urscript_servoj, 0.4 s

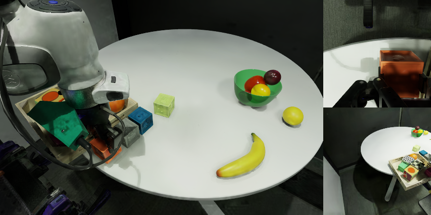R joints 2 16 -10 -158 25 173 -32, 362 -87 61, 0 1 -100, 0 100 1, 49. Camera 202 -407 492, 57 45 -69, 60 -80 -3
servoj([0.0367, 0.2733, -0.1726, -2.7616, 0.4427, 3.0219, -0.5540])
rq_move(113)

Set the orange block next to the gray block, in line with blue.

servoj([0.0465, 0.3439, -0.1495, -2.7052, 0.4664, 3.0342, -0.5262])
rq_move(229)
